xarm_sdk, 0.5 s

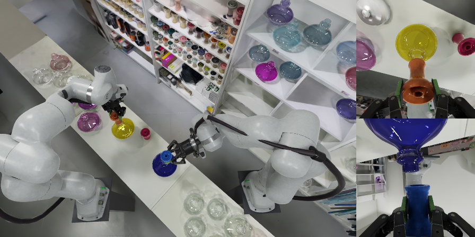R 130 41 186, -32 87 -38, -94 -33 3, 37. L 384 319 214, -21 9 -97, -38 -93 0, 54. Camera -149 -26 1308, 41 -1 -91, -4 -100 -1
right.set_servo_cartesian([130.0, 41.2, 186.0, 175.8, 67.9, -74.4])
right.set_gripper_position(364)
left.set_servo_cartesian([383.6, 318.5, 214.0, -179.7, 13.0, -22.0])
left.set_gripper_position(522)

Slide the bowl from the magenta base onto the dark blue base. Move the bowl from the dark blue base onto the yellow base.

right.set_servo_cartesian([134.6, 55.6, 179.5, 179.6, 67.7, -72.7])
right.set_gripper_position(4)
left.set_servo_cartesian([383.5, 318.3, 214.0, -179.7, 13.0, -22.0])
left.set_gripper_position(136)
